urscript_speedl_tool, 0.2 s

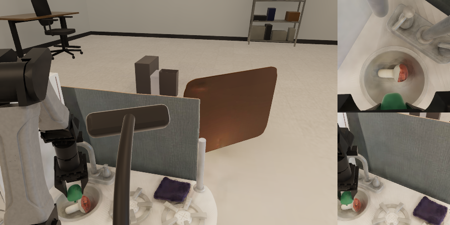R -293 553 548, -13 96 24, 94 4 35, 40. Camera 616, 0 45 89, 100 0 0

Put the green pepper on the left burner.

speedl(in_tool([-0.006, 0.003, 0.003, 0.00, -0.01, 0.00]), a=5)
rq_move(143)
